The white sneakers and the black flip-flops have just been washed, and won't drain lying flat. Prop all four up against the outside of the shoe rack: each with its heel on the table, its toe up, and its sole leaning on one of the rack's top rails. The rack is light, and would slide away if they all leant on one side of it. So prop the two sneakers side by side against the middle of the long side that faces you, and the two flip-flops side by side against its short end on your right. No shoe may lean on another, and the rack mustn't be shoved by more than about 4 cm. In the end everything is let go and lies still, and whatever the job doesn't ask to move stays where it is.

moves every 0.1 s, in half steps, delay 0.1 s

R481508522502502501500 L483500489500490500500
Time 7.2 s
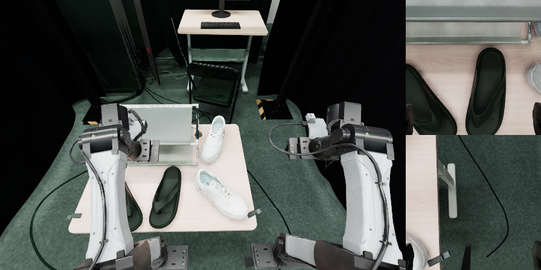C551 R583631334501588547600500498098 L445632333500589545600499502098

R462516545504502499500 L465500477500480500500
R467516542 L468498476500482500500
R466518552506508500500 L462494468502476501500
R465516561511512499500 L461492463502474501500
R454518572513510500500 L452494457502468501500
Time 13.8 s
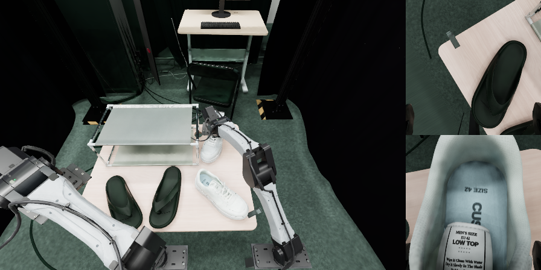C551 R517689406513580558598498481098 L395631297460589523549500587098

R499530489489498503500
R501532490489498503500
R501532490489498501500
R501524490491498502500
R502516492493498502500
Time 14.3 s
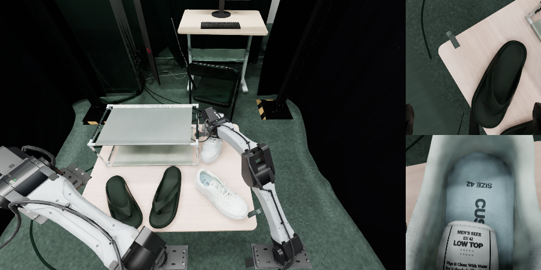C551 R517692406512582556598498481098 L395631297460589523549500587098

R502512492493498502500
R502512492493498502500
R502512492493498502500
R504512493494500500500
R504512493
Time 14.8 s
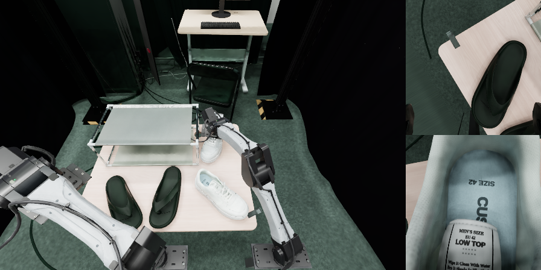C551 R516693406511582556598499482098 L395631297460589523549500587098

R504510493
R504506495
hold
hold
hold
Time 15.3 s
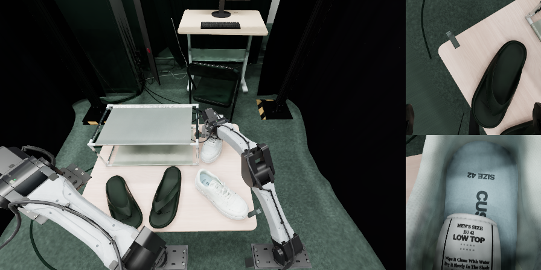C551 R516694405511583554598498482098 L395631297460589523549500587098

hold
R500500500500500500460
R500500500500500500460
R498500499500500500460
R500500500500500500460
R500500500500500500460
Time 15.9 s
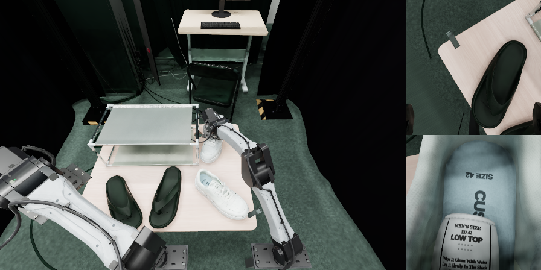C551 R516694405511583554598498482086 L395631297460589523549500587098

R500476506504500501490
R501452511508500502490
R517418513512500503490
R535386517515500505490
R544378507515492505490
R550368494516484503490
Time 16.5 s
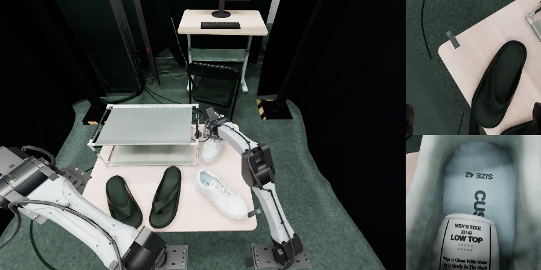C551 R518694404511585552598498483086 L395631297460589523549500587098

R539368480518474503490
R515370477523466507490
R495382475526458510490
R483394474528454510490
R477402470528450510490
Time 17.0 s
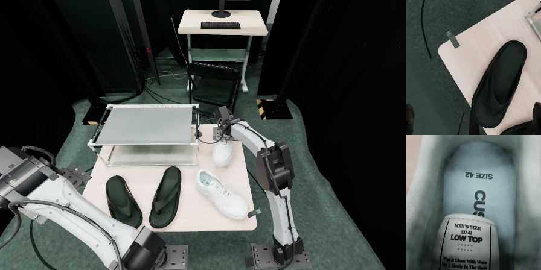C551 R528687394505588548600496497086 L395631297460589523549500587098

R476406470530446511490
R474410467532444512490
R475414465531442513490
R473424465531442513490
R470432462531442513490
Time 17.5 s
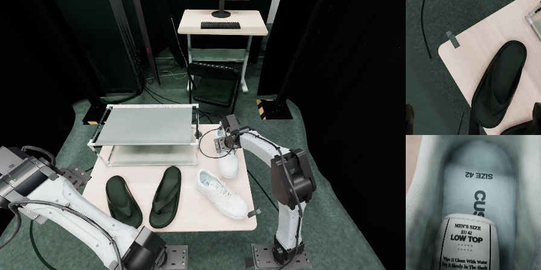C551 R527687379488589545596499527086 L395631297460589523549500587098

R468442468533446514490
R466450473533448514490
R469456493533458514490
R471460508533466514490
R475464520530478513490
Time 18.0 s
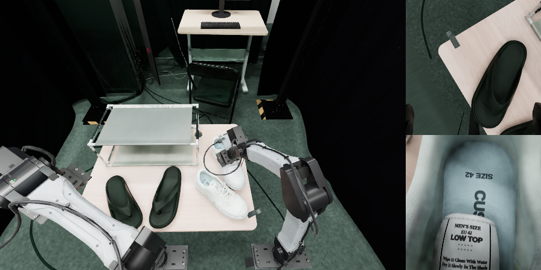C551 R526692366474588540585501552086 L395631297460589523549500587098

R477468520526484512490
R476466518519488512490
R479472515516490511490
R481478513514492510490
R482484511512492510490
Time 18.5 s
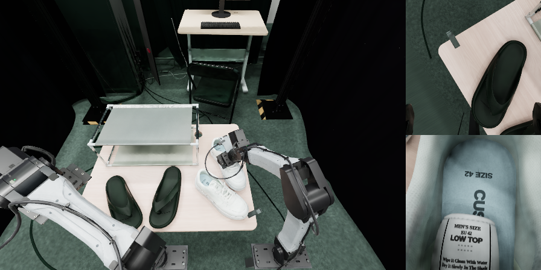C551 R526694366472586542583500556086 L395631297460589523549500587098

R483488509512492510490
R483490508510492507490
R484494506508492507490
R486500504507492506490
R488504505507492506490
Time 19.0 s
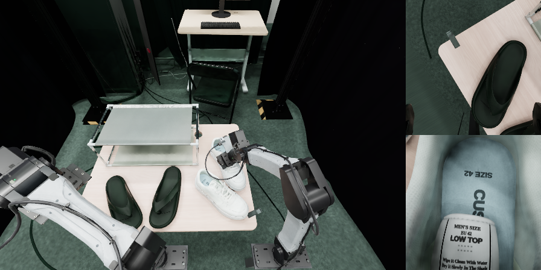C551 R526694367471586543583500556086 L395631297460589523549500587098

R486504504507492506514
R486504504507492506514
R486502504507492506512
R489498503505494506500
R488492505507494504500
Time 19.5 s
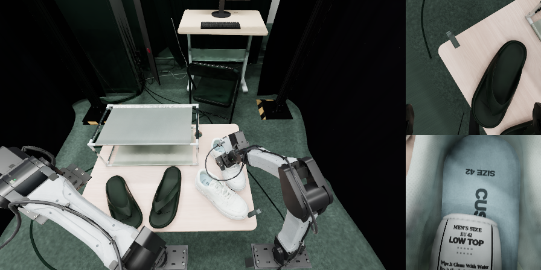C551 R525696366470585543582500557098 L395631297460589523549500587098

R490492505505494504500
R493492504505496504500
R495494503
R498496501
hold
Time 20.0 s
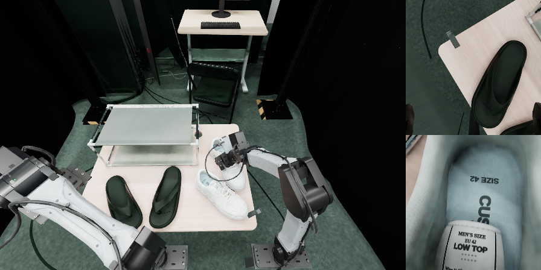C551 R524695367468584544581501558098 L395631297460589523549500587098

R500496500
R500496500
hold
R502496501
hold
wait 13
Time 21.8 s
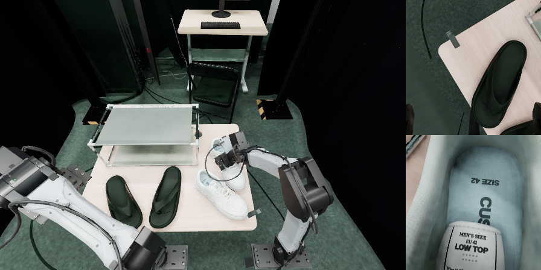C551 R524695367467583545581501559098 L395631297460589523549500587098

hold
R504476495
R507452490
R511426483
R514412481
R519402472500498500500
R525402459
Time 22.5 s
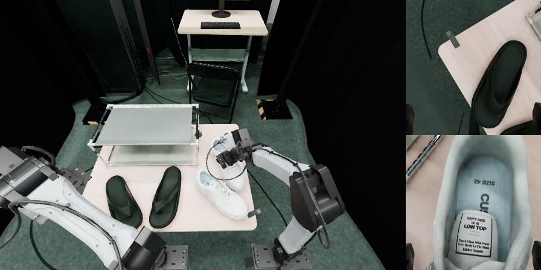C551 R525684364467583546581500559098 L395631297460589523549500587098

R497412439497482497500
R466420423497466495500
R441446424497458495491
R424466427497454495491
R434482443497460495495
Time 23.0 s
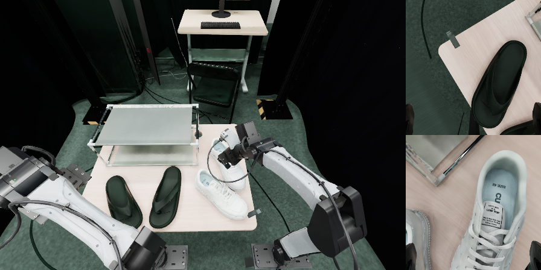C551 R522666353461582543572498569092 L395631297460589523549500587098

R433486451499462496495
R428482456503462497495
R428480462504462499500
R424484461504462499495
R422490462504462499495
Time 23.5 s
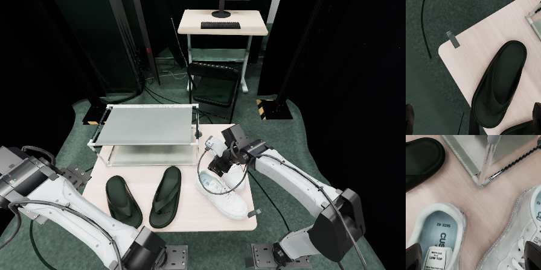C551 R508663343454582533553496585084 L395631297460589523549500587098

R423498465502464499500
R419506463501462498495
R418510465501462496495
R418510465501464496500
R415510462503464497500
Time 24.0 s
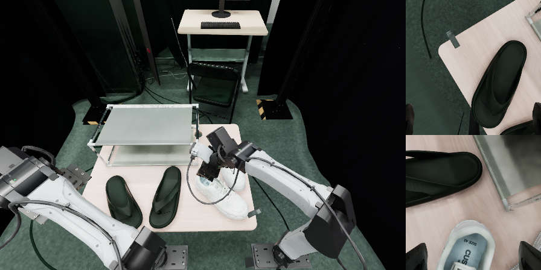C551 R494661335447581524532493594076 L395631297460589523549500587098

R415510462502464499500
R417512463502464499500
R415514464502462499500
R413516462502462499500
R413518462502462499500
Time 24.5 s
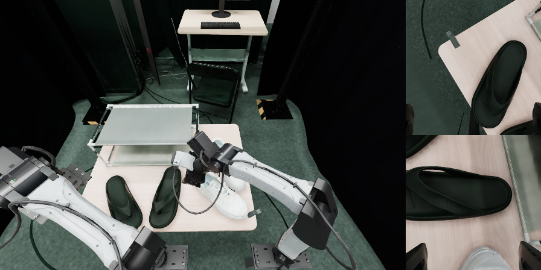C551 R478661327443581515510489599076 L395631297460589523549500587098

R413522457503462497500
R413524457503462497500
R413526457503462497500
R414530458502464499500
R414532458502464499500
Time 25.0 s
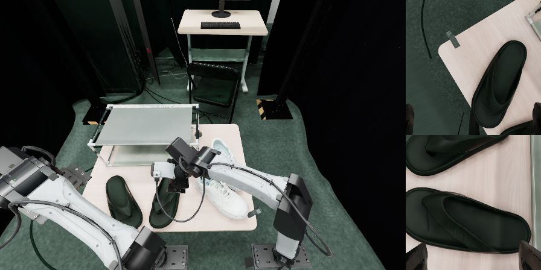C551 R462662319441581504487485598076 L395631297460589523549500587098

R415536456502464499500
R437532467501472498500
R439536467501472498500
R435542466501472496500
R423544465501470498500
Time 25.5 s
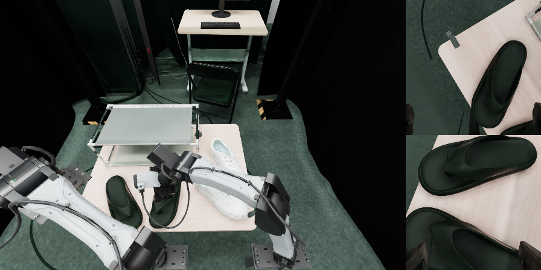C551 R448665313440580496470482594076 L395631297460589523549500587098

R440546463499474496500
R453550467499480496500
R461546476499484496500
R460544480499486498500
R462544480497488497500
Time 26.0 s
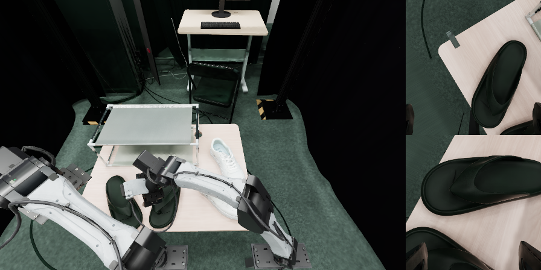C551 R438670309441580491459479589076 L395631297460589523549500587098

R470544481497490497500
R474540484497490497500
R475536484497490497500
R473534486497492497500
R475536484497492497500
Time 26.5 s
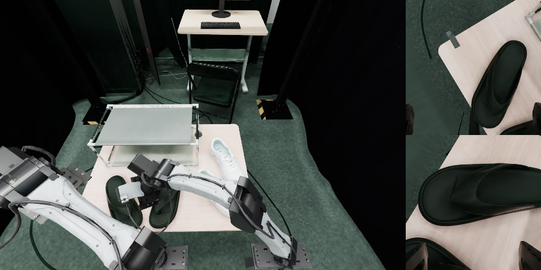C551 R433673307441580489455478587076 L395631297460589523549500587098

R478540481497492495500
R484538483495492494500
R487534488495494494500
R491530489495494494500
R493530489497496497500
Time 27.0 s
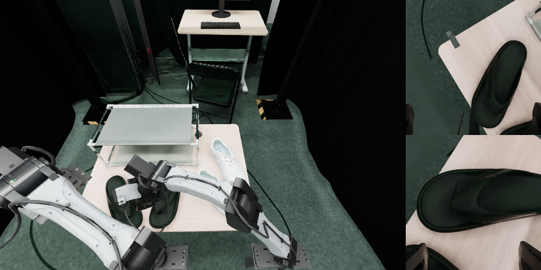C551 R431674306441580488454478586076 L395631297460589523549500587098

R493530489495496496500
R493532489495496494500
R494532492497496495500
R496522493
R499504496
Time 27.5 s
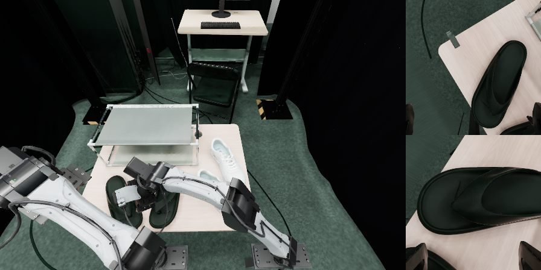C551 R430678305443581486452480586076 L395631297460589523549500587098

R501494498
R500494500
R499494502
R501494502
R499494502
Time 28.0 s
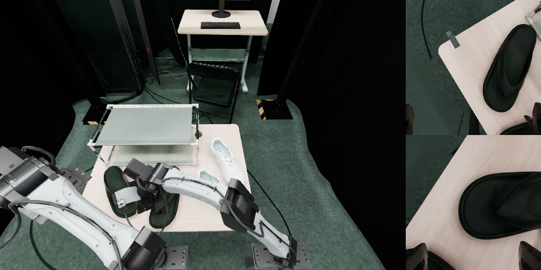C551 R430678305443581486451481585076 L395631297460589523549500587098

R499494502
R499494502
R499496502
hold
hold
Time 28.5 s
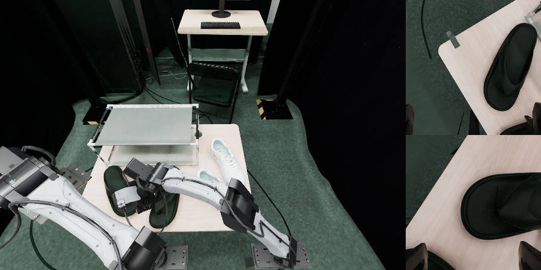C551 R430678305443581486451481585076 L395631297460589523549500587098

hold
R494494515500504508507
R485490529501506517507
R475492543501510523500
R469494549503512526500
R460492551502512528500
R450500548502512528500
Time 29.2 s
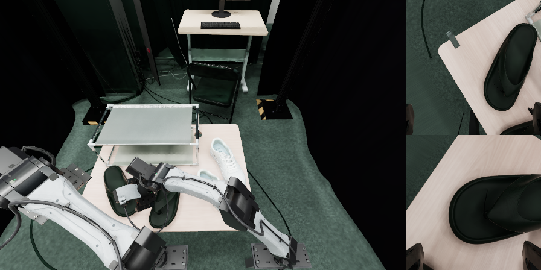C551 R427679309437577488455476586082 L395631297460589523549500587098

R452518534499508523500
R455540526500506515500
R461552520498506508500
R461548518498506506500
R461536513500506508500
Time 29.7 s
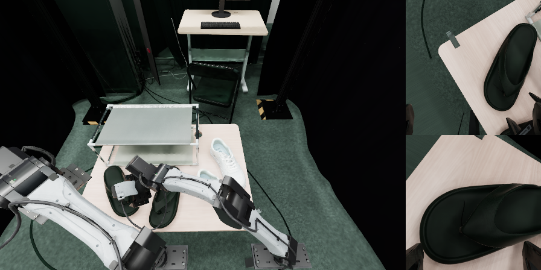C551 R420683314430570491460471587082 L395631297460589523549500587098

R461530513500504508500
R463530512500504506500
R466532509
R476528503
R479528502
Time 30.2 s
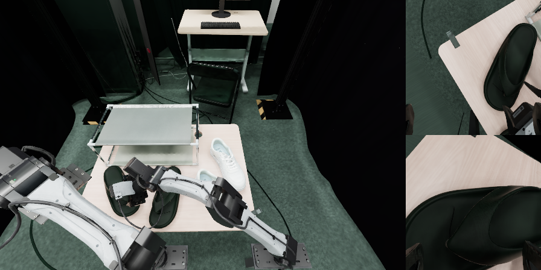C551 R415688316428569492462470587082 L395631297460589523549500587098

R479524502
R476524503
R483524501
R485526500
R485528500
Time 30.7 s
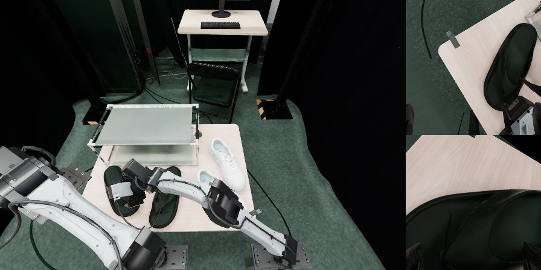C551 R412690316427568491462470587082 L395631297460589523549500587098

R482530503
R484528504
R491526503
R496522501
R496518501
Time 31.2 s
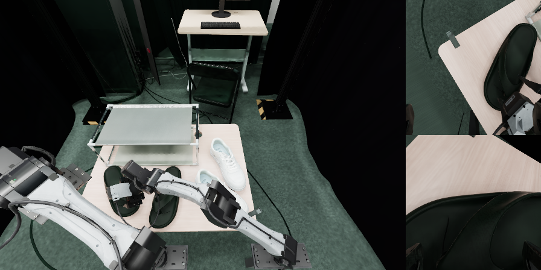C551 R410692316427567491462469587082 L395631297460589523549500587098

R496518501
R496518501
R498518501
R497512503
R497504503
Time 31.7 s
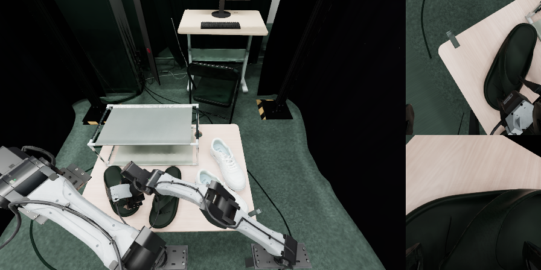C551 R410694316427568492462471588082 L395631297460589523549500587098

R497500503
hold
hold
hold
hold
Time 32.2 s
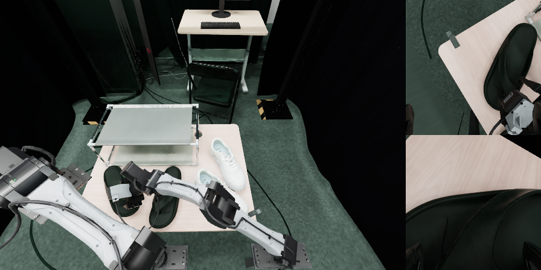C551 R410694316427568493463470588082 L395631297460589523549500587098

hold
R502502501500500500460
R502502501500500500460
R502502499501500498460
R508508500497500495460
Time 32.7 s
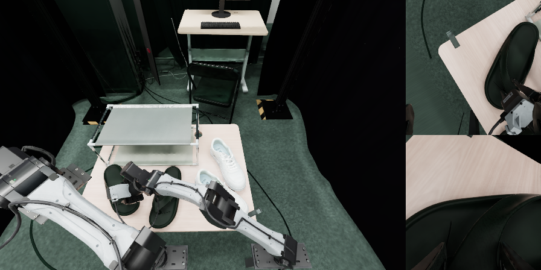C551 R409693316426567493464469588042 L395631297460589523549500587098

R508508500497500495461
R508508500497500495462
R508508500497500495463
R508508500
R507508498
R507508498
R505508497
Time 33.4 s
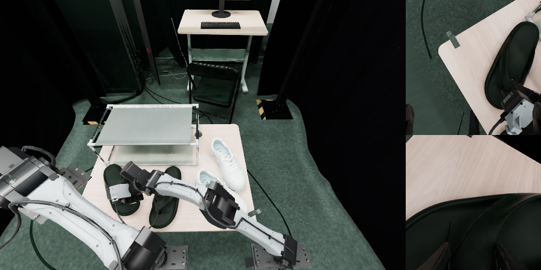C551 R409693316426567493463469588038 L395631297460589523549500587098

R505508497
R503508497
R502508499
R502508499
R503508497
R503508497
R503508497
R502508499
R502508499
R502506499
R501506496
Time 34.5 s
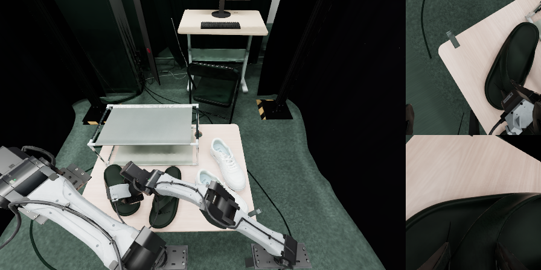C551 R409693316426567492463470588037 L395631297460589523549500587098

R502506499
R503508503
R503510505503502497466
R504516507506504495469
R508524500505502491500
